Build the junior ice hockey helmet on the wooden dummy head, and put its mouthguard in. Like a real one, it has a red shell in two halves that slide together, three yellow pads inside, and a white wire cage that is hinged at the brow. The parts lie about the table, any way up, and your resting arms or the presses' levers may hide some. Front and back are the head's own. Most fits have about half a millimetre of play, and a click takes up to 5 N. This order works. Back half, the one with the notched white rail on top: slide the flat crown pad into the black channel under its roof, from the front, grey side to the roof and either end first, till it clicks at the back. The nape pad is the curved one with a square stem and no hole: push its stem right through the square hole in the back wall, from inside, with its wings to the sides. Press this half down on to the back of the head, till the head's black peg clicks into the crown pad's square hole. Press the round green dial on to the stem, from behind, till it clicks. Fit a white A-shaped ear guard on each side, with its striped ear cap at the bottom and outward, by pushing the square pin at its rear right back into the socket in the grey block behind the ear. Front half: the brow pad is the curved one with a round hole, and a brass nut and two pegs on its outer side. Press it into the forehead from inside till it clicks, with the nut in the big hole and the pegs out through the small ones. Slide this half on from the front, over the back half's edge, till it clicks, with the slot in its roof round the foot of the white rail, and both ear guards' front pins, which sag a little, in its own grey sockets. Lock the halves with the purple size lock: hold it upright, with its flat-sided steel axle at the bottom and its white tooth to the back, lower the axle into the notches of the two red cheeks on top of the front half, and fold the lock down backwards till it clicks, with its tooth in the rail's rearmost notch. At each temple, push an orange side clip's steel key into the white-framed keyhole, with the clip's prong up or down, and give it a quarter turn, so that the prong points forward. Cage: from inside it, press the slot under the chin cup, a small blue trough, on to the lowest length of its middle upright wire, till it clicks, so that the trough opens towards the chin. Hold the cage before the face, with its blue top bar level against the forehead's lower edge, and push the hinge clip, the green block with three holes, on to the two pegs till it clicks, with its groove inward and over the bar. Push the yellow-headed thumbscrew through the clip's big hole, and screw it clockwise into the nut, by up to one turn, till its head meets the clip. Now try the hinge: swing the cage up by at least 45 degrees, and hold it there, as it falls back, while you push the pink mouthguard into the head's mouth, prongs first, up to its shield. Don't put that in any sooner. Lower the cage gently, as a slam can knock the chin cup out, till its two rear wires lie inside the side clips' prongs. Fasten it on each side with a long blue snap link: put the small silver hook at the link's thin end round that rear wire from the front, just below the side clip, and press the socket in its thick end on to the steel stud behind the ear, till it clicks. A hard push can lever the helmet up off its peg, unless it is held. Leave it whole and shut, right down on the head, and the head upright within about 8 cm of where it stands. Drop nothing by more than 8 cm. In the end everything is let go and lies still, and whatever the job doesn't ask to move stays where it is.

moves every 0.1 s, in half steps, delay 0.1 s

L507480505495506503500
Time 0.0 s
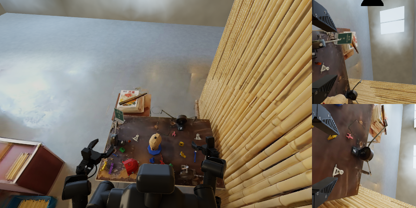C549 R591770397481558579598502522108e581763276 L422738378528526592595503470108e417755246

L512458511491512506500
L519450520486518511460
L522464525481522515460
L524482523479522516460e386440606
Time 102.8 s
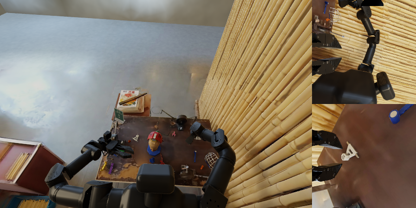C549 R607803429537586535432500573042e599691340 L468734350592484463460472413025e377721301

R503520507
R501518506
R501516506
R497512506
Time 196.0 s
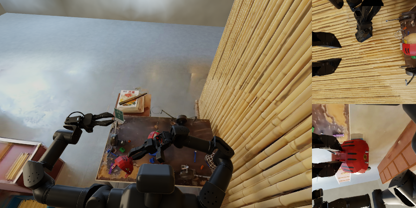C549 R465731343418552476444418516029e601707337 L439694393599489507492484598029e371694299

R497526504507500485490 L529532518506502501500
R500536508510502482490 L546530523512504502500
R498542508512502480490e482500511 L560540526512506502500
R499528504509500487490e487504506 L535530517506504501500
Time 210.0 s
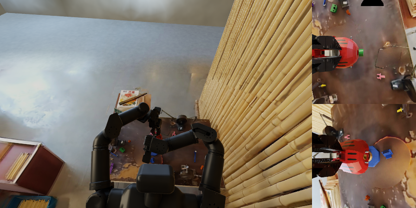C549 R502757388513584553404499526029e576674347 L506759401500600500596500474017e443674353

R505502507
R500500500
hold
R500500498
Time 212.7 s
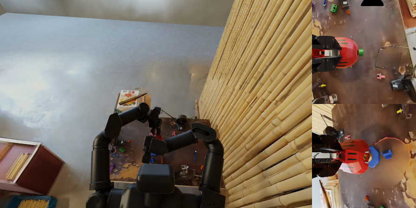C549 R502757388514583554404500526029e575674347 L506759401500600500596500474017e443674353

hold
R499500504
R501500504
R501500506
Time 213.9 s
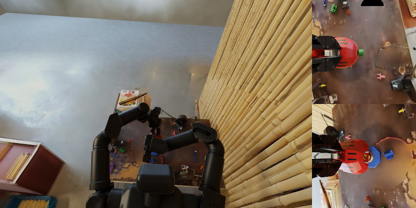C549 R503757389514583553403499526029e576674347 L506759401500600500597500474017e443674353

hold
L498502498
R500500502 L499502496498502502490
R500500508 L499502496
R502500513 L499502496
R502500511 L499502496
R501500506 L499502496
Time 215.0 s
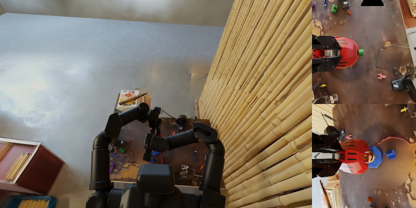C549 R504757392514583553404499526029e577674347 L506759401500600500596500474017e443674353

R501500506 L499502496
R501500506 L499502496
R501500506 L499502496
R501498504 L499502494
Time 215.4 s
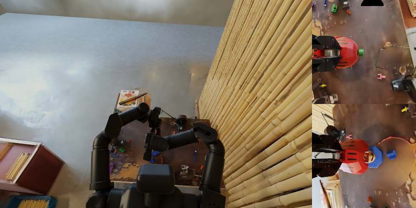C549 R504757392514583553403500526029e577674347 L506759401500600500596500474017e443673353

R501498504 L499502494
R501500504 L499502494
R501500504 L497502493
R501498504 L497502493
R501498504 L499502494
R501500504 L499502494
R501500504 L499502494
R503498507 L499502494
R502498509 L499502494
R502498509 L499502494
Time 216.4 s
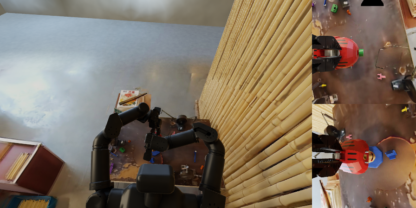C549 R504757392514584553403500526029e577674347 L506759401500600500597500474017e443673353

R502498509 L499502494
R502498509 L499502494
R502498509 L499502494
R502498509 L499502494
R502498509 L499502494
R502498509 L499502494
R502498509 L499502494
R501498504500500500514 L499502496500502500514
R500500500500498500508 L500500498500500500508
R500500500500500500507 L500500498498500500506
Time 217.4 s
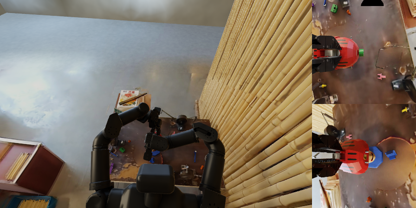C549 R504757392514584553403500526032e577674347 L506759400500600499596500473020e443673353

L499496504
R497492493 L499486504
R496484487 L499476504
R493474482 L501464506
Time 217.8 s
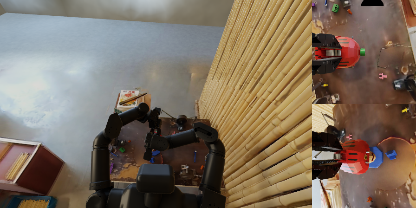C549 R504756392514584553403500526036e577673347 L506759400500600498596500473024e443673353

R494472478 L500458508
R491456472 L500440508
R489444463 L500424508
R490460476 L502446511
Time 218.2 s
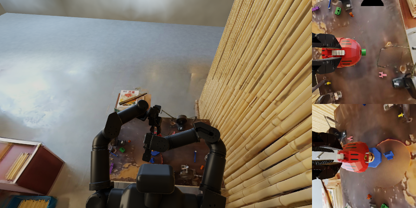C549 R503749387514584553403500526036e577670346 L506750399500600497596500473024e443671352

R496486491 L502476509
L502494502
L500494502
L499492504
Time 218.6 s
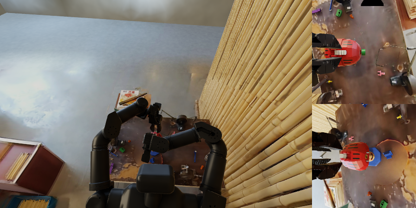C549 R502745385514584553403499525036e577668345 L506746400500600498596500473024e444669351

L499492506
L499494504
hold
hold
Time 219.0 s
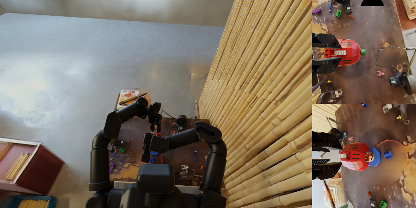C549 R502745385514584553403500525036e577668345 L506745400500600499596500473024e443668351

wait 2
L495494503503492496500
L491490506503482493500
L480486506502472490513
L475486503501466486513
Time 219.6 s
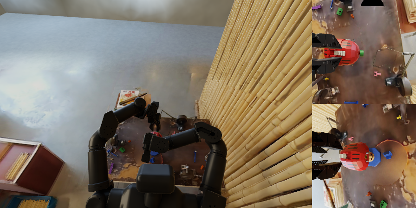C549 R502745385514584553403500525036e577668345 L505744402504600501598496483025e438666350

L466490497499466485510
L463494493497466485500
L460498486495466485500
L456500483493466482500
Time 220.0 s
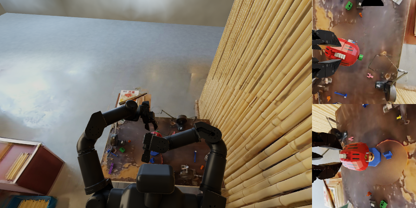C549 R502745385514584553403500525036e577668345 L499741402515599502598485509036e424662345

L453504481491468482500
L451506480491468484500
L450508476491468484500e431496458
L446508473489468482500
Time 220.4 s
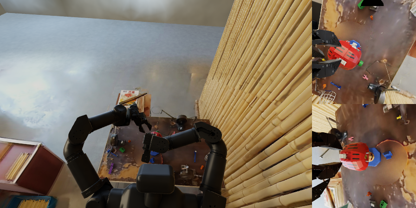C549 R502745385514584553403500525036e577668345 L489742399527596501590474534036e408661338

L440512472489466482500
L440512472489466482500
L441512468489468482500
L439514470489468482500
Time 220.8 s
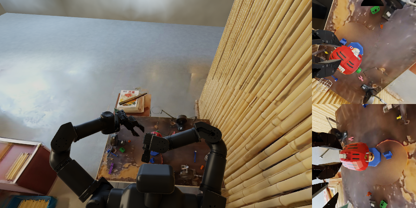C549 R502745385514584553403500525036e577668345 L477743393540592503575466556036e393665327

L437514469489466484500
L437514469491466484500
L463508481496482489500
L463510481496482491500
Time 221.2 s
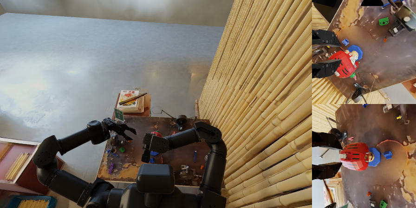C549 R502745385514584553403500525036e577668345 L465746388549587507556462574036e380674313

L447510478494472489500
L459512482494478491500
L461508482496480489500
L445510479494474487500
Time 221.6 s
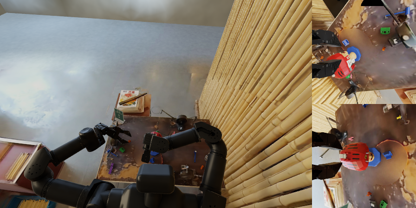C549 R502745385514584553403500525036e577668345 L456748384554584512541462583036e373685302

L459512482496478489500
L460508484498478491500
L445510481496474489500
L456506485498478489500
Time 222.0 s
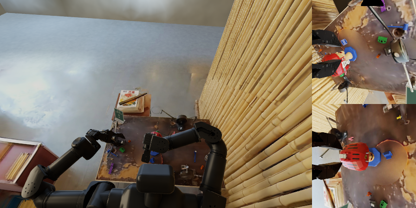C549 R502745385514584553403500525036e577668345 L445750381557580519523463590036e370704289

L456508485498476491500
L443512481498472491500
L452512483498478491500
L452512483498476491500e511516443
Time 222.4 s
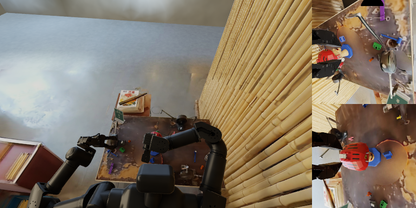C549 R502745385514584553403500525036e577668345 L435752377558577527504464593036e373719276

L441516480498470491500e513510433
L447518481497476495500
L449516482497476495500
L441518478497470493500
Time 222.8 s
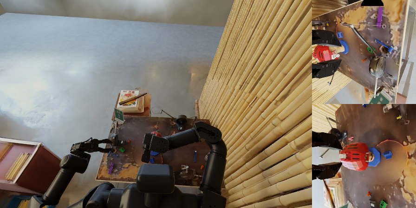C549 R502745385514584553403500525036e577668345 L424755374556574536485466593036e376723265

L451516480497476493500e512492449
L451518480497476495500e508480449
L438524476497470495500
L453520479497476495500
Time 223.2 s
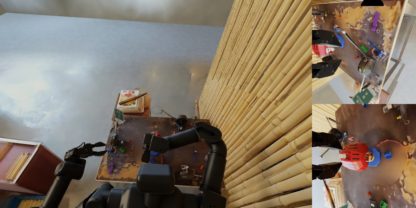C549 R502745385514584553403500525036e577668345 L413758370552572546466468588036e379723254

L458522476497474495500e517492454
L451530470497468495500e523488445
L463528472494478497500
L477530473497476495500
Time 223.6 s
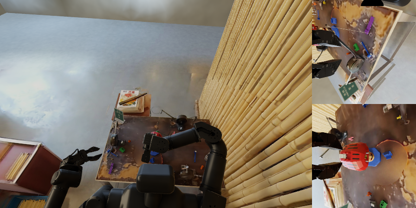C549 R502745385514584553403500525036e577668345 L404763365545571554448472581036e385724244

L474538466497466493500
L490556455493462493500e537494446
L508560459493464493500e533490454
L514542468495482495500
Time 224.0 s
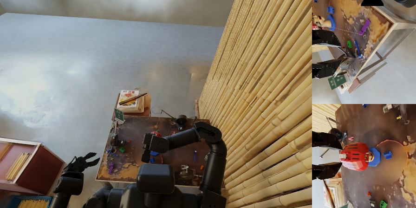C549 R502745385514584553403500525036e577668345 L400771359533571562428476566036e391725236

L523538476497482493500
L529548477498474491500
L535546476496478491500e527510479
L536544481498478489500e528508481
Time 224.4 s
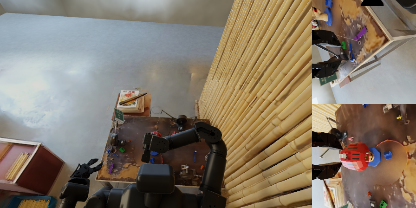C549 R502745385514584553403500525036e577668345 L404780353526571566417481553036e398727230

L537552477498474487500
L535546476498480489500
L534538484500480490500
L527538487502478490500
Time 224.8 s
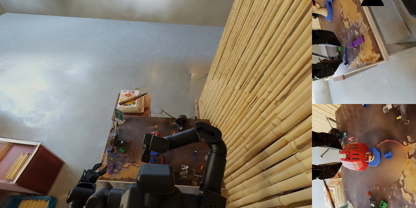C549 R502745385514584553403500525036e577668345 L410789349520570569409488539036e405729226

L527536485500480488500e532504482
L518524489500488492500e510494490
L510522490501490494500
L510522492501488494500
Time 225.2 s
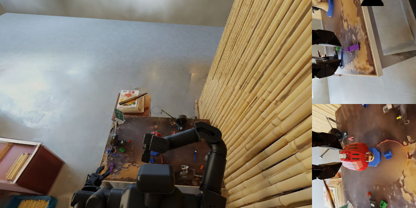C549 R502745385514584553403500525036e577668345 L414795347516568572404493527036e411731223

L508522489499488494500
L507516493501492494500e495486493
L505514495501492496500e487480493
L504518489498494498500
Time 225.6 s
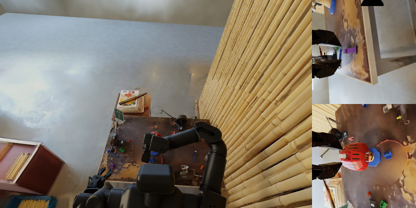C549 R502745385514584553403500525036e577668345 L415798346513566574402497519036e414731221

L508516491501494496500
L505514493501492496500
L501510494e490488498
Le484488501
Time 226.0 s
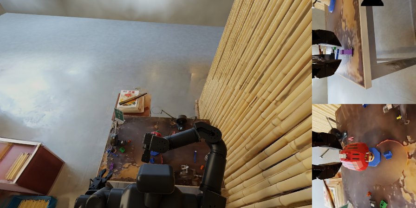C549 R502746385514584553403500525036e577668345 L416800345511565575401500515036e414730220

L499504496
hold
hold
L504514513
L507524526
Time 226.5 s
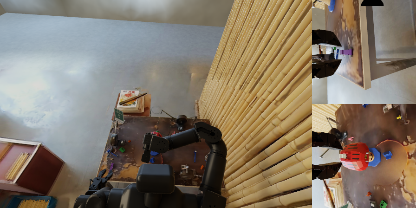C549 R502746385514584553403500525036e577668345 L416801345511566575401500514036e412729221

L508524530
L506518524e479516524
L502514519e478510520
L503512515
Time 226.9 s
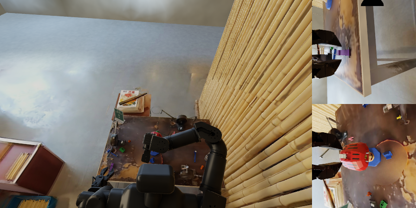C549 R502746385514584553403500525036e577668345 L417805350510566575401499514036e410734226

L504510513
L504510513
L502508511
L500508508
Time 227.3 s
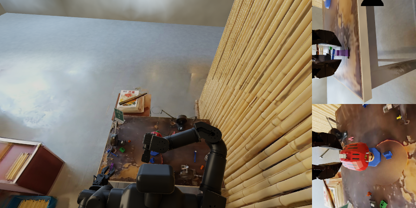C549 R502746385514584553403500525036e577668345 L418807352511566575401500515036e408736228

L500510510
L500508508
L501504506
hold
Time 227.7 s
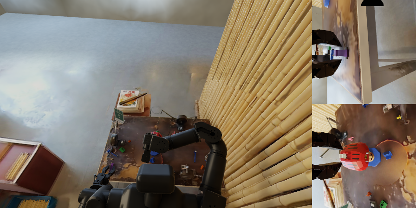C549 R502746385514584553403500525036e577668345 L418809354511566575401500515036e408737230

L500500502500500500463
L498500500500500500463
L498500500500500500473
L500500500500500500483
